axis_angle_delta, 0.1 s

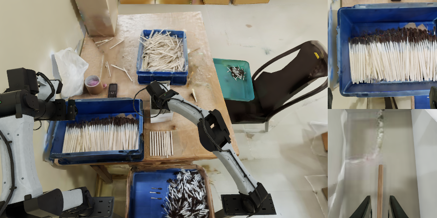R 507 26 63, 56 5 -83, 4 -100 -4, 19. L 270 376 355, 48 0 -88, 2 -100 1, 98. Camera -112 26 950, 55 -2 -84, -2 -100 1

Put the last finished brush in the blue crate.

right position: -0.9 -0.1 4.0; rotation: 0.63 -0.77 0.01 0.9
left position: 0.0 0.0 0.0; gripper: 9.8
